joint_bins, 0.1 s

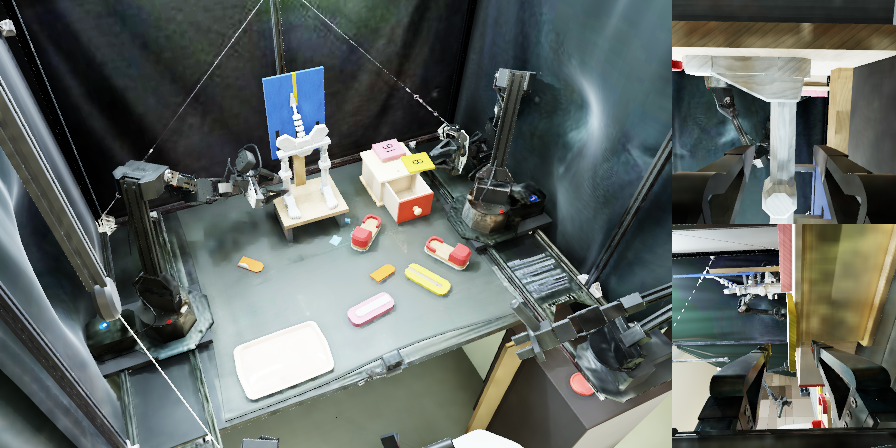R joints -127 25 51 59 98 -78, 216 -403 115, 9 100 1, -1 2 -100, 43. L joints 54 9 39 -109 57 139, 241 78 156, -3 -98 -22, 100 -2 -2, 45. Camera -826 349 1153, 63 -26 -73, -38 -92 0

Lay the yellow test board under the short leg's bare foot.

128 128 129 129 127 127 180 127 129 127 126 127 129 182
